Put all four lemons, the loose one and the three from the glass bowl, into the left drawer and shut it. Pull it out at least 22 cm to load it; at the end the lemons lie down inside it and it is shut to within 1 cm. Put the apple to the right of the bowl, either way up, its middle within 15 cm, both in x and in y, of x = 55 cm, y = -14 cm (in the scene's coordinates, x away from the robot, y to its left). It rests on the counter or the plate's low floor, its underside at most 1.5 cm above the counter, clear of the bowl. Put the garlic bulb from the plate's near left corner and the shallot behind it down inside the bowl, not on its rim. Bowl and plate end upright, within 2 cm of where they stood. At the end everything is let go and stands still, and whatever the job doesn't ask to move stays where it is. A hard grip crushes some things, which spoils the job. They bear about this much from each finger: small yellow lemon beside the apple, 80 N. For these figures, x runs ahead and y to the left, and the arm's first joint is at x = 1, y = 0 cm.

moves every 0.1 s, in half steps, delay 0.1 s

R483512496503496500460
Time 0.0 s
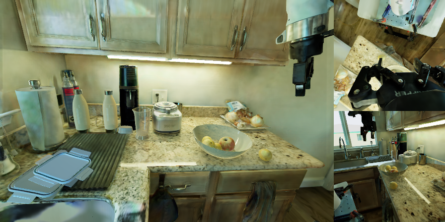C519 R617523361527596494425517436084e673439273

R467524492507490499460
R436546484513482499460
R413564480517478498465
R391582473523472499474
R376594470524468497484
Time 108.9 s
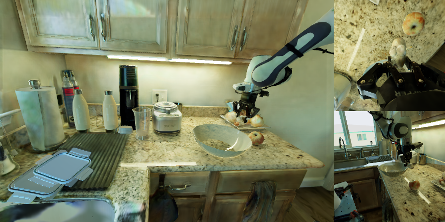C519 R611576431498600508559508419040e655447337

R362482424511502501490
R360504428510502502490
R361522432510502502490
R378564445510502502490
R391600457508502503490
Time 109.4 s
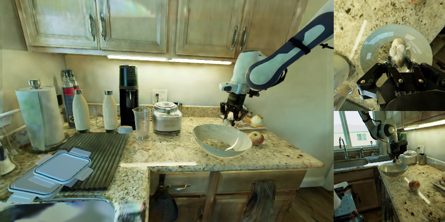C519 R585575414500599513559511420040e648446331

R423632482507502505490
R452652502504502505490
R474640522
R482620534
R479590542
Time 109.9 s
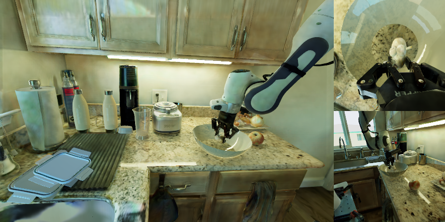C519 R576596405500599515559513420040e640453339

R476568545
R476542539
R478526535
R479514531
R482508529
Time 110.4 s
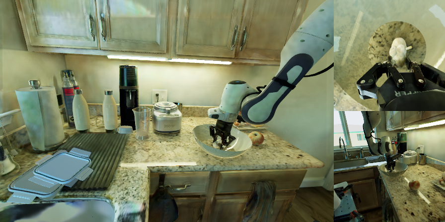C519 R575606407499599515558512420040e636459346

R484508527
R485510526
R487510522
R489510515
R494508508
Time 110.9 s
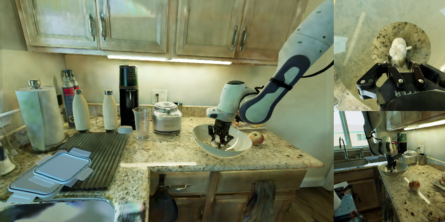C519 R574606410498599516558514420040e635460346

R497504503
hold
R502496499
R502496499
R503496497
R503496497
R503496497
R503496497
R503496497
R503496497
R503496497502500499520
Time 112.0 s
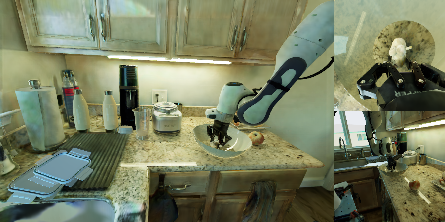C519 R573607411498599517558515420039e634462347

R503496497502500499520
R503496497502500499520
R503496497500500500514
R503498497500500500505
R505500496
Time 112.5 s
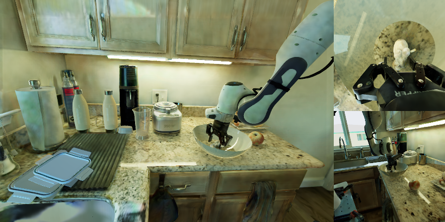C519 R572607411498598517558515420059e634462347

R505500496
R502500496
hold
hold
hold
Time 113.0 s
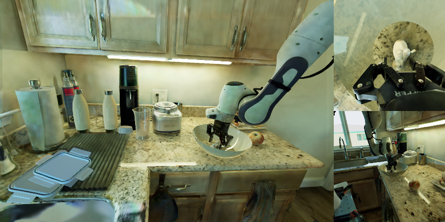C519 R573607411498598517558515420059e635461346

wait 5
R500480497
R501458492
R501420489498510501500
R504388483497522505500
R523370496494544508500
R543362510492564512500
R571388533491572514492
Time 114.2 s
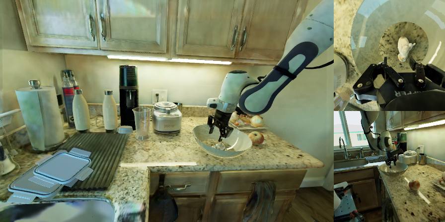C519 R571592412495598518546518413059e639454340

R590416549491576514492
R593452554490578516494
R586478553489580518500
R581496554487582519500
R577502558489582520500
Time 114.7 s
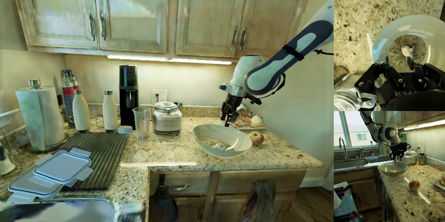C519 R586577423493598518497518402051e647447334

R580506571490584522500
R582508582493584522500
R587514594493584522500
R591522604493584522500
R590530612491584524500
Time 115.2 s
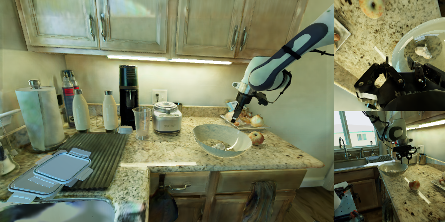C519 R604577435490598519445510417051e651447336

R591538620493582525500
R587542621493582525500
R581544620494582524500
R574546616493584522500
R567544614493584525500
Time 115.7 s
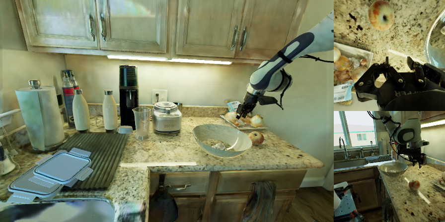C519 R624580453488597522410498457051e654452345

R559544608493584525500
R555544606493582525500
R555548609493574522500
R556552613493566519500
R552560617493554517500
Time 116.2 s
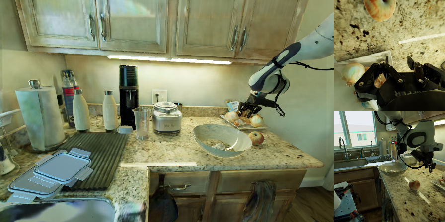C519 R638584469488595527401485508051e655461354

R549566620493548517500
R528566605492538515500
R511564591492532515500
R497552564492520512500
R489540542492512509500
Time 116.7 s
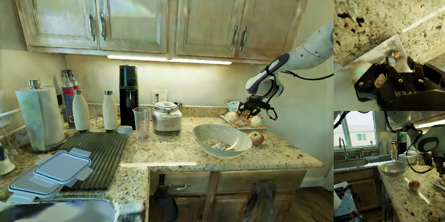C519 R647590486489595531409478535051e655472364

R488530523492504507500
R491522514492502507500
R491520508493500504500
R494520505493500504500
R495518507494500502500
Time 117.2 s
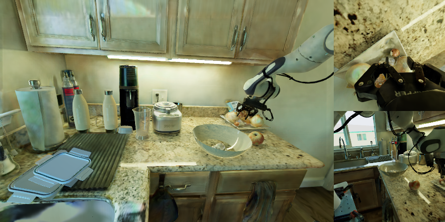C519 R646593489488595530411477539051e655477367

R498514507
R500508506
R500502503
hold
R499494498
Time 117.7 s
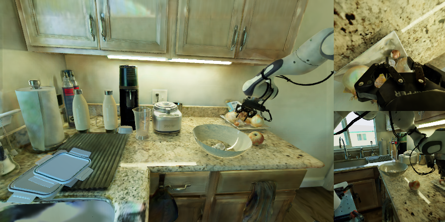C519 R646595490488595528411477540051e655480368

R497494497
R499496496
R499498496
R499498496
R500498494
R500498494
R500498494
R497514500
R497530505
R495544510
R493556517
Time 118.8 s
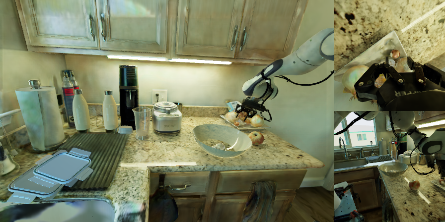C519 R646596490488595528411477540051e655481368

R491556524
R491552529
R494548532
R492544533
R492544533
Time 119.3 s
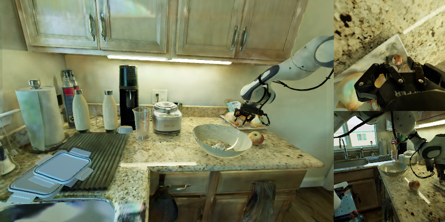C519 R645604490488596526411478540051e655486371

R492542533
R495534531507500502500
R497524527507500502500
R498514525507500502500
R498508523506500500500
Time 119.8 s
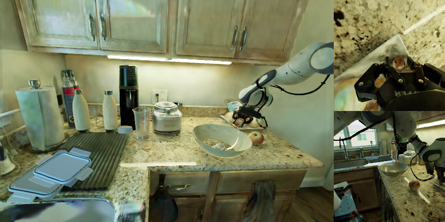C519 R644609492487596525411478540051e654491373

R498506523506500500500
R499506520
R499508517
R499508511
R501506507
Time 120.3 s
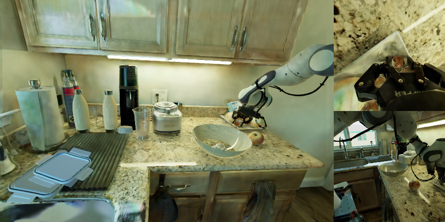C519 R644610494487595527411477540051e655493373

R500502503
hold
hold
hold
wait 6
R500498497500500500460
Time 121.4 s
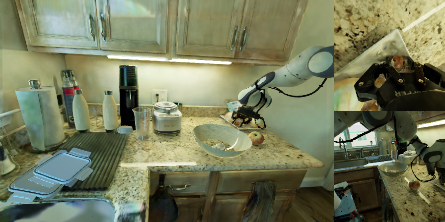C519 R644610495487595528411476540051e655494374

R500498497500500500460
R500498497500500500460
R500498497500500500461
R500498497500500500464
R500498497500500500464
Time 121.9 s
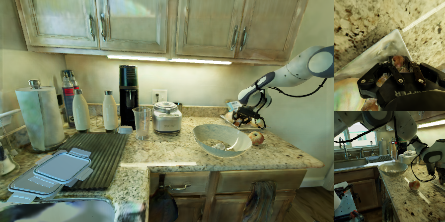C519 R644610495487595528411476540036e655494374

R500498497500500500464
hold
R502498496
R502498496
R502498496
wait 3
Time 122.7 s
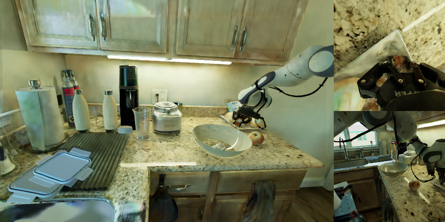C519 R644610495487595528411476540036e655493373

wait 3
R502482496
R505462490
R507440475
R510424462499496498490
R502414432499492496490
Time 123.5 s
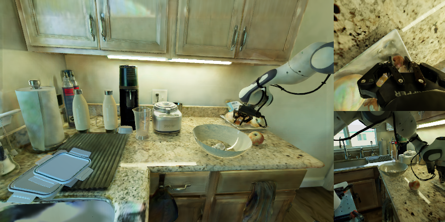C519 R645604493487595529411476540036e655487371

R495408403498488494490
R469414370499486493490
R448420346498484491490
R426432331498480489490
R417442326498476486490
